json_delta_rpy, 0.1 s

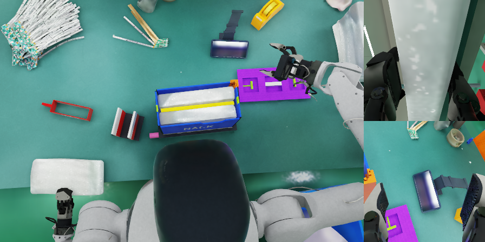R 494 -285 343, 49 78 -38, 85 -34 40, 85. L 85 501 22, 100 -7 -1, -1 0 -100, 45. Camera 147 17 1279, 16 -1 -99, -6 -100 0

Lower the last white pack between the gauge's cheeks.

{"left": {"grip": 0.21}}
